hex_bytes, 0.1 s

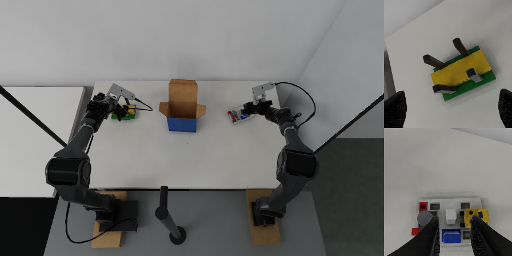R 266 888 604, -24 74 63, 93 0 36, 32. L -337 840 576, -8 78 62, 88 35 -33, 89. Camera 1014, 0 88 48, 100 0 0

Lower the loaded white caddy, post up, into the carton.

800800800800800800A8A7F17E280C7F37FF74F0B2
